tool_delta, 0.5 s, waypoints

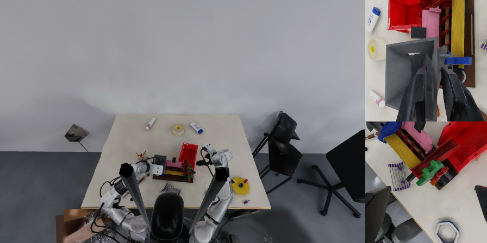R 118 798 390, -59 78 21, 68 35 64, 82. L -129 834 377, 50 75 43, -13 55 -82, 16. Camera 1061, 1 76 65, 100 -1 0

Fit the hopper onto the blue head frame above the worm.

R500500500500500500501 L529505455504506501501
